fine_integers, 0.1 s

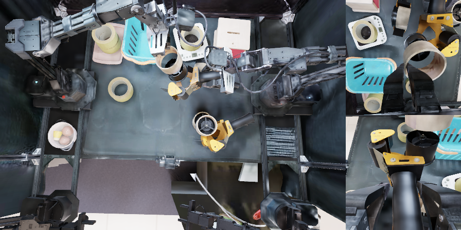R -12 -114 262, 0 69 -72, 100 0 0, 45. L 72 21 328, 1 -34 -94, -100 -2 0, 4. Camera -280 -4 959, 18 0 -98, 3 -100 0
-1190,-11433,26173,-17708,-17721,-7101,4468,7182,2139,32753,20575,-20090,3596,355

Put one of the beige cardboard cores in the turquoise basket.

-1187,-11462,26180,-17728,-17720,-7083,3448,7106,2175,32977,20553,-20057,3680,0
